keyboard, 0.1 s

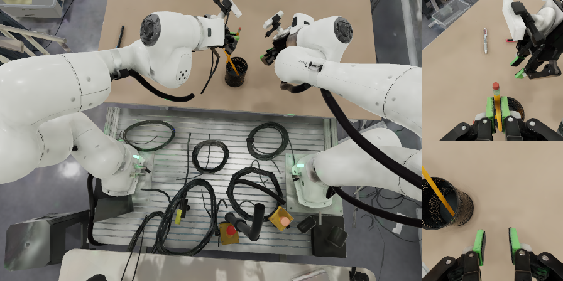R 209 854 541, -37 87 33, 71 3 70, 28. L 75 722 520, 62 66 42, 56 0 -83, 6. Camera 983, 0 97 24, 100 0 0

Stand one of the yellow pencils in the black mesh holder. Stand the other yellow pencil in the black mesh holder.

R> d26 f7 w4 k2 e2 l1 x1 L> d10 f6 s4 i1 x6
